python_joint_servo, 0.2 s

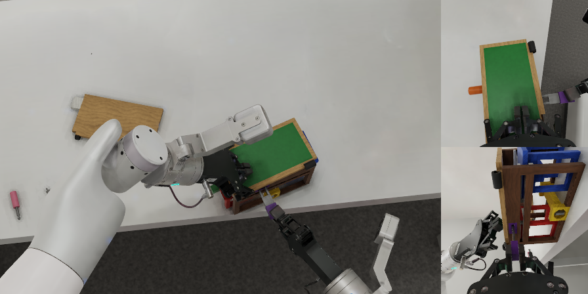R joints -7 11 -22 -81 94 13 19, 468 -38 87, 84 54 -2, -2 -1 -100, 9. L joints -63 25 76 -59 -34 25 -46, 542 10 115, 16 -63 -76, -97 -25 0, 3. Camera 193 89 1060, 38 -5 -92, -12 -99 0
right.servo_j([-0.122, 0.189, -0.376, -1.416, 1.646, 0.225, 0.327])
right.gripper.move(0.009)
left.servo_j([-1.091, 0.432, 1.329, -1.033, -0.597, 0.433, -0.808])
left.gripper.move(0.003)

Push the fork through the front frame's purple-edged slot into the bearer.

right.servo_j([-0.116, 0.187, -0.375, -1.411, 1.650, 0.227, 0.326])
right.gripper.move(0.000)
left.servo_j([-1.087, 0.431, 1.335, -1.031, -0.593, 0.437, -0.805])
